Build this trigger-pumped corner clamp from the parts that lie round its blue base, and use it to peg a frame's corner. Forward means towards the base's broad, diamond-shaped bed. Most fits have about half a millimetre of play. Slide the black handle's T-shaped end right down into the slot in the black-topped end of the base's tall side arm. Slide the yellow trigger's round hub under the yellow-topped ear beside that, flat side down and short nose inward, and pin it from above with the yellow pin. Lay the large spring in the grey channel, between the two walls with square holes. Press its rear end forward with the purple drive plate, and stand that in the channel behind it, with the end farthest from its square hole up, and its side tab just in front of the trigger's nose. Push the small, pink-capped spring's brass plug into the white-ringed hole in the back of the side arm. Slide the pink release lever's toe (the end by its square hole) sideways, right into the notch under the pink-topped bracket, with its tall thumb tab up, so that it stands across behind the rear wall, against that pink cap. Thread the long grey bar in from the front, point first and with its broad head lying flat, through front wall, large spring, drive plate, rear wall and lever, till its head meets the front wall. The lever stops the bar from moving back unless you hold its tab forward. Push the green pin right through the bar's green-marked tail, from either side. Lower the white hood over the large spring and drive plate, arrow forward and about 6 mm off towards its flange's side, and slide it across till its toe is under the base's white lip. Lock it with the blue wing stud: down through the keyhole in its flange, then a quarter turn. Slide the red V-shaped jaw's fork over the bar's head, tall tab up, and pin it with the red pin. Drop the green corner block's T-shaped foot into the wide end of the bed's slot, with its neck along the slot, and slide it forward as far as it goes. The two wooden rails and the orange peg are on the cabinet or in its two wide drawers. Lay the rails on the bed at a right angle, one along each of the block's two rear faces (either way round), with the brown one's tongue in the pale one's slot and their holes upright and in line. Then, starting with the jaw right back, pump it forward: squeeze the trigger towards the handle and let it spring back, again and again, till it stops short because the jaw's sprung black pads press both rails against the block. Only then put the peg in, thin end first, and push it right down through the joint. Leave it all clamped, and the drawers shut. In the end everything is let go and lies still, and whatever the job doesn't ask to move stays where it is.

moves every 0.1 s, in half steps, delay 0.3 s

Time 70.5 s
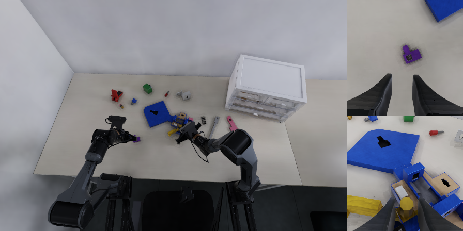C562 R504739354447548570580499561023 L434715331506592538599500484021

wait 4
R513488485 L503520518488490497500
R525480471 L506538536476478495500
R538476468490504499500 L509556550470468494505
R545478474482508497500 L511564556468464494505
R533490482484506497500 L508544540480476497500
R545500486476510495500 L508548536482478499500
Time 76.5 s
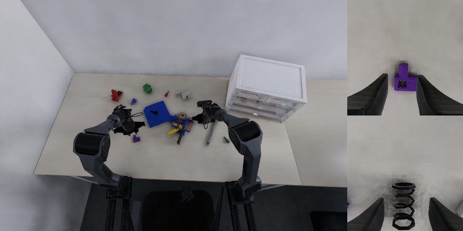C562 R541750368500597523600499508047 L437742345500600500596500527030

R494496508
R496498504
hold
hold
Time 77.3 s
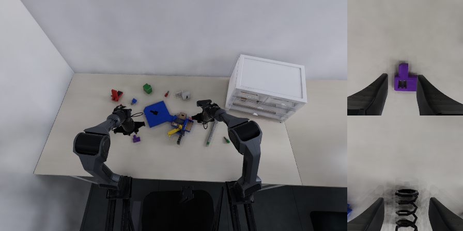C562 R540751369498597526600500508047 L437742345500600500596500527030

R502500498498500498490
R502500498500500498490
R502500498500500498490
hold
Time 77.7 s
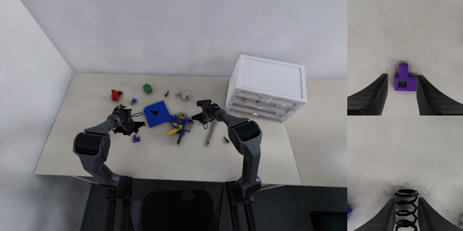C562 R540751369498597526600500508023 L437742345500600500596500527030

hold
hold
hold
hold
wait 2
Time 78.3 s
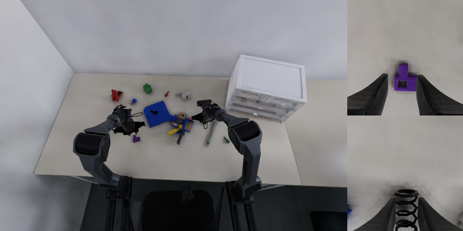C562 R541751369498597526600500508023 L437742345500600500596500527030

R498478498
R498456498500498500490
R488438501502488500490
R474428505504480502490
R458432508506468502490
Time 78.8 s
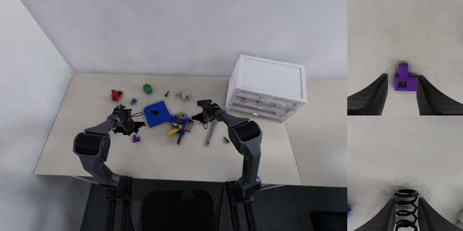C562 R541750369499597526600499508023 L437742345500600500596500527030

R446438509506458502490
R440454509504454502490
R438468509502452500490
R438478507502452500490
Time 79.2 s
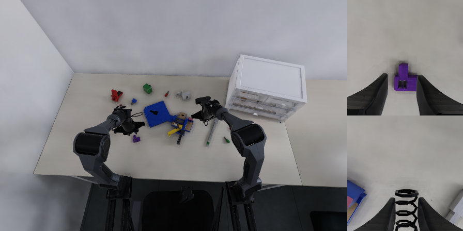C562 R538740368497597525598498519023 L437742345500600500596500527030

R438490505500452498490
R438498503498452498490
R438500501498452500490
R438498501498452500490
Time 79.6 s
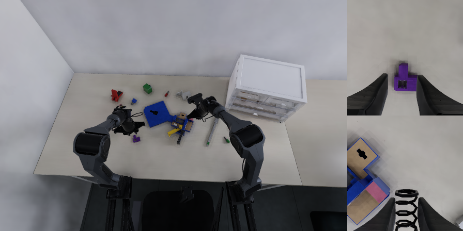C562 R530735369491596525591498541023 L437742345500600500596500527030

R438498499498452502490
R438498497500452502490
R438496495500452502490
R456498498500466502490
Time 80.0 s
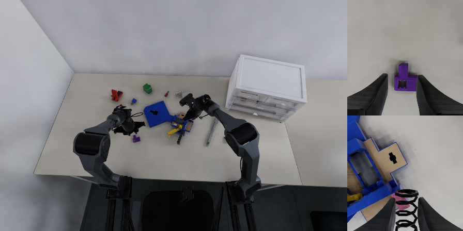C562 R520735369486597520575498566023 L437742345500600500596500527030

R460496498500470504490
R460498498500472504490
R460498498500472504490
R468498500500478504490
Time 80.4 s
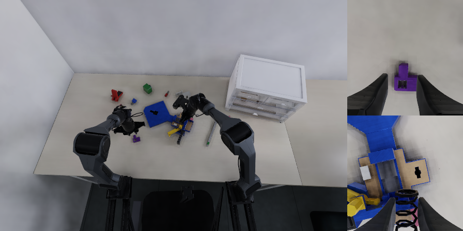C562 R512735368482597515558499582023 L437742345500600500596500527030

R474502499500484504490
R480508501502488504490
R480512501502488504490
R480514503502488504490
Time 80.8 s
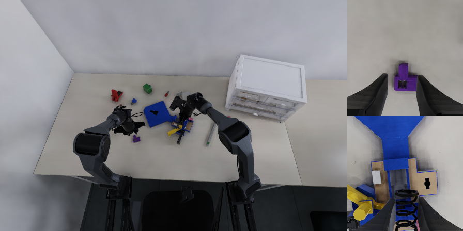C562 R508735367479597512547499588023 L437742345500600500596500527030

R480516505502490504490
R480512507502492504490
R482506509504494504490
R485500511504496506490
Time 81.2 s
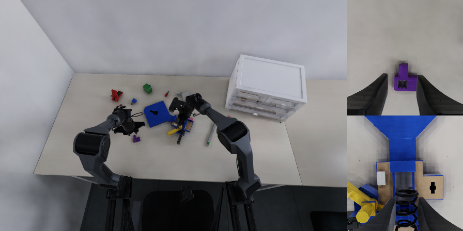C562 R506736366478597510542500591023 L437742345500600500596500527030

R485496513504498506490
R487496513504500506490
R487496513504500506490
R491498510
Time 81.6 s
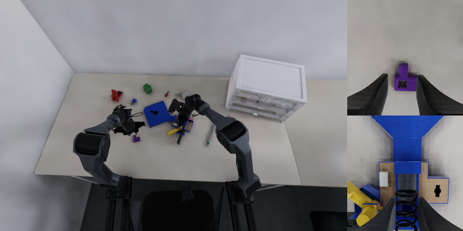C562 R506738365479597508539501592023 L437742345500600500596500527030

R492498506
R496500502
hold
hold
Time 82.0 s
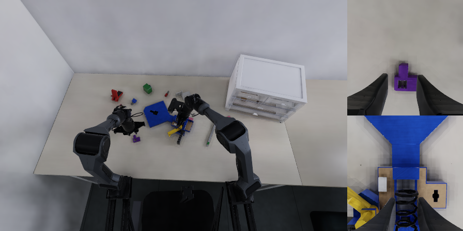C562 R504738366477597510539500592023 L437742345500600500596500527030

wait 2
R498510498
R496518498
R494522498
R492524498
R494524498
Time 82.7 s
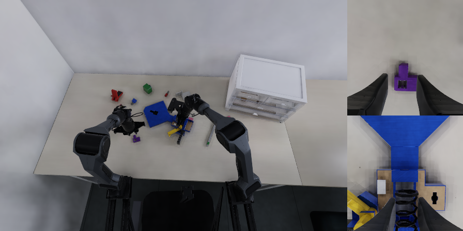C562 R504738367476596510539500592023 L437742345500600500596500527030

R496522498
R498514498
R498512500
R500514498
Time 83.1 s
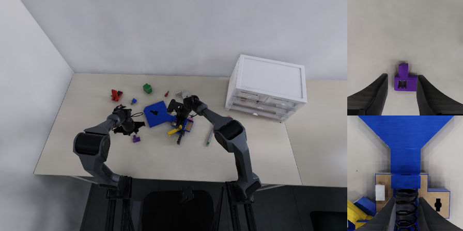C562 R503742367476596510539500592023 L437742345500600500596500527030

R500514498
R500516498
R498516498
R498514498
